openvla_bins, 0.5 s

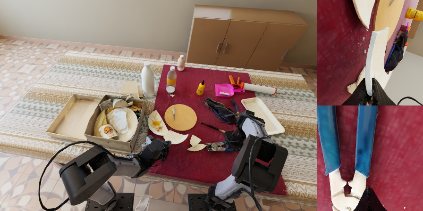R 367 222 804, -2 63 78, 15 77 -62, 0. L 55 198 807, 55 -23 80, 15 -92 -37, 7. Camera 820, 1 -63 -78

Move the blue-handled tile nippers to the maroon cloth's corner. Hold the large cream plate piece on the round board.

124 109 133 150 145 129 153 133 103 121 141 168 121 0
